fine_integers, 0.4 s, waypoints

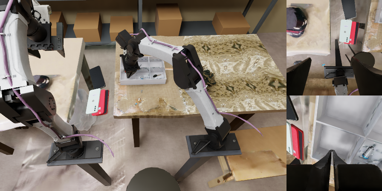R 375 75 45, 24 27 -93, 26 -94 -21, 4. L 278 348 304, 47 2 -88, 2 -100 -1, 87. Camera -240 40 777, 55 -4 -83, -6 -100 1
37465,7474,4504,-28501,-3308,-4062,386,27759,34849,30368,-30340,-264,-7627,8681

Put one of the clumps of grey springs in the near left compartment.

39306,8060,4695,-28152,-3098,-5044,37,27766,34862,30396,-30330,-235,-7648,8700
